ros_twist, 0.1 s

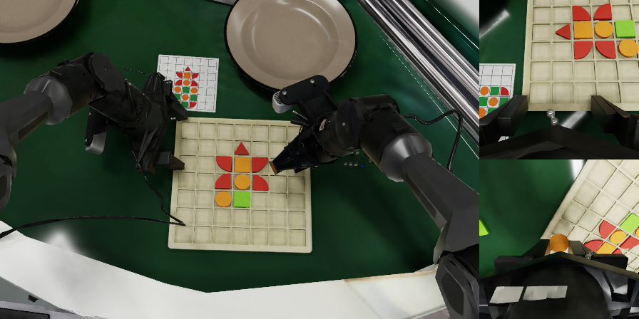R 341 -103 50, 15 19 -97, -59 81 7, 24. L 347 100 21, 8 -48 -87, -99 -10 -3, 76. Camera -7 -1 865, 37 0 -93, 12 -99 5

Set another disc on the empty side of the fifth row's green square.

right_twist: {linear: {x: -0.109, y: 0.076, z: -0.006}, angular: {x: 0.21, y: -0.37, z: 0.32}}
right_gripper: {position: 0.011}
left_twist: {linear: {x: 0.000, y: 0.000, z: -0.004}, angular: {x: 0.00, y: 0.00, z: 0.00}}
left_gripper: {position: 0.076}
